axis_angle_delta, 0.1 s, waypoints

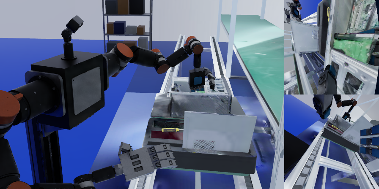R 483 -95 223, -32 72 -62, -95 -25 20, 123, tips -101 -39 148, -152 -185 137, -123 -203 134, -93 -219 133. L 573 729 256, 58 -73 -35, -50 2 -87, 55, tips -101 61 138, -109 131 141, -80 144 139, -50 154 133. Base. Head 26 43. Camera 962 -1177 935, -38 86 -34, 91 41 0

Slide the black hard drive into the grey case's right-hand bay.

right position: 0.0 0.1 -0.1; rotation: -0.68 0.71 -0.17 0.5; gripper: 12.5; thumb: 0.0 -0.1 0.0; index: 0.1 0.1 0.1; middle: 0.1 0.1 0.1; ring: 0.1 0.1 0.0
left position: 0.2 0.2 0.0; rotation: -0.06 0.03 1.00 0.9; gripper: 5.4; thumb: -0.1 0.0 0.0; index: 0.0 0.0 0.0; middle: 0.0 0.0 0.0; ring: 0.0 0.1 0.0
base: 0.0 0.0 -0.1
head: -0.3 -0.2
